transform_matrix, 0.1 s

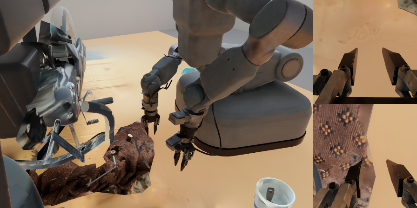R 225 15 27, -1 0 -100, -100 -7 1, 36. L 187 379 127, 19 7 -98, 35 -94 0, 35. Camera 424 1037 800, -19 -85 -49, -98 22 0
right matrix: 0.067 -0.998 -0.006 0.225 -0.998 -0.067 -0.004 0.015 0.004 0.007 -1.000 0.027; gripper: 0.036
left matrix: 0.918 0.348 0.188 0.187 0.342 -0.938 0.065 0.379 0.199 0.004 -0.980 0.127; gripper: 0.035

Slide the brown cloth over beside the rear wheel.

right matrix: 0.065 -0.998 -0.002 0.225 -0.998 -0.065 -0.003 0.014 0.003 0.002 -1.000 0.021
left matrix: 0.918 0.348 0.189 0.188 0.342 -0.937 0.066 0.379 0.200 0.004 -0.980 0.127; gripper: 0.036
